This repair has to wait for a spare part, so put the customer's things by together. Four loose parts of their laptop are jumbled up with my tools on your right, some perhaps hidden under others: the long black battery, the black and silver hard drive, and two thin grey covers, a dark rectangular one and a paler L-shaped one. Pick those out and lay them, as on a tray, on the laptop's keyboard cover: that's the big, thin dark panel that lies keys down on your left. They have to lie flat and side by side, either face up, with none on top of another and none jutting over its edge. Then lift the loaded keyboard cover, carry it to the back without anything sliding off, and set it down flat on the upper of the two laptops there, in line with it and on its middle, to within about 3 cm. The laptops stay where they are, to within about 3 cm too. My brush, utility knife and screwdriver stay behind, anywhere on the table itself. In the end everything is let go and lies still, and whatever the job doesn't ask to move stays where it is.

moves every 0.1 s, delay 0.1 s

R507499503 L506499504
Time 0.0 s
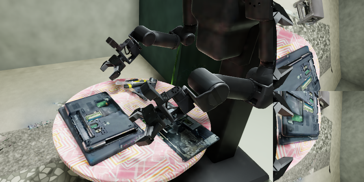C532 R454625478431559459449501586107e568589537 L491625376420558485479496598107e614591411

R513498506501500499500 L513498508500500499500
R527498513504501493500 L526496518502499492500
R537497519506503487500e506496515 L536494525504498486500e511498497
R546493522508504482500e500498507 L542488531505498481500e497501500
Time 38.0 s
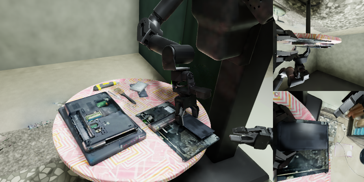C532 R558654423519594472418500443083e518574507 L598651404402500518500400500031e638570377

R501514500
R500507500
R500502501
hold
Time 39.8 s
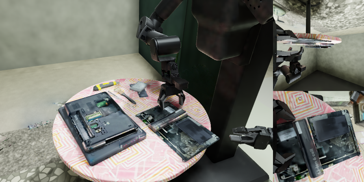C532 R540652449510597478404503472092e520577531 L598651404402500518500400500031e638570377

R467502557507524499500
R465502558507524500500
R465502559508524500500
R461503559508524500500
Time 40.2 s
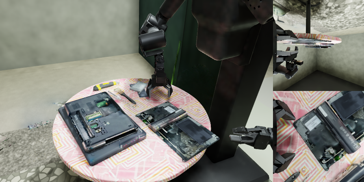C532 R527652472504599486400505506092e528577549 L598651404402500518500400500031e638570377

R461503560508524501500
R465503558508522501500
R467503556508521500500e503485525
R471502548506515500500e494479523
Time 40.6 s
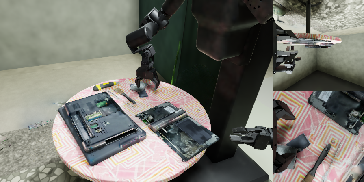C532 R512653495501600495407502537092e531572561 L598651404402500518500400500031e638570377

R473502541504509500500
R483500526501504500500
R488501519
R496501509e492488506
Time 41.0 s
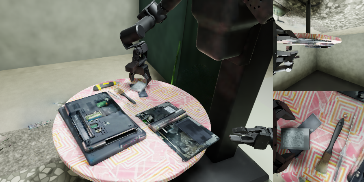C532 R503653509500600499412500548092e529564568 L598651404402500518500400500031e638570377

R499500503e493493502
hold
hold
hold
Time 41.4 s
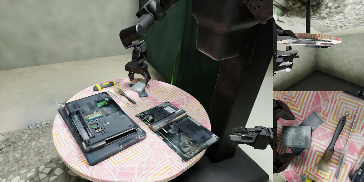C532 R502654510500600499412500548092e527562570 L598651404402500518500400500031e638570377

R500503500501501500500
R500506500
R501507499500502499500
R500508499e494495500
R501508499e492494500
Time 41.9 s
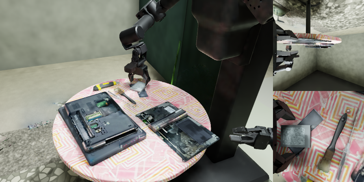C532 R502656510500600500413500550092e527562569 L598651404402500518500400500031e638570377

R499505502501501501500
R500505501
R501506499
R501508499e495497499
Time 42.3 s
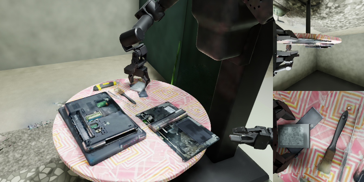C532 R502658511499600501414499551092e525561569 L598651404402500518500400500031e638570377

R502506499e494496499
R500502502
hold
hold
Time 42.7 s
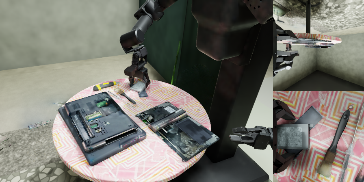C532 R502660510500600500414500551092e524561569 L598651404402500518500400500031e638570377

hold
hold
R500500500500500500466
R500500500500500500466
R500500500500500500475
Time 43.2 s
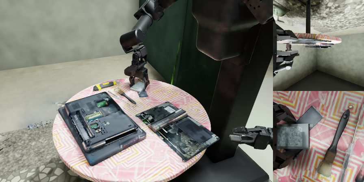C532 R502660510500600500414500551077e524561569 L598651404402500518500400500031e638570377

R500500499500500500487
R500500499500500500487
R500500499500500500487
R501492498
R501484497
R506482477499503500490
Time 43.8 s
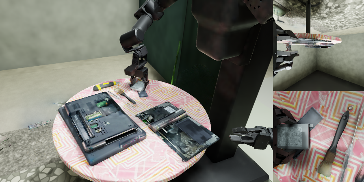C532 R503658510500600501414500551072e524561568 L598651404402500518500400500031e638570377

R513485460499507500490
R521491442498510499490
R521496439500512500490e501528463
R523498434499513499490e501525460
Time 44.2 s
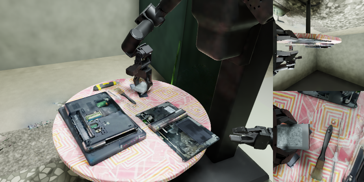C532 R508652493500600500420499561072e526569559 L598651404402500518500400500031e638570377

R523498437500512499490
R524497436499512499490
R525497435499512499490
R523499442499511499490
